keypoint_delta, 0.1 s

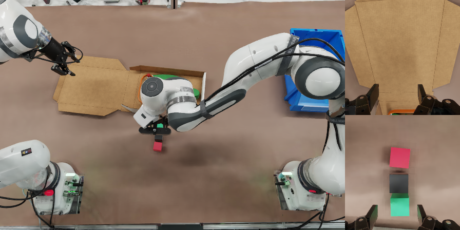R -65 970 319, 0 100 -4, -100 0 3, 64. L -435 865 556, 34 94 -5, 14 1 99, 63. Camera 1036, 0 93 36, 100 0 0

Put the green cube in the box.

R497519499496500509505500508 L500500500501500504499500495
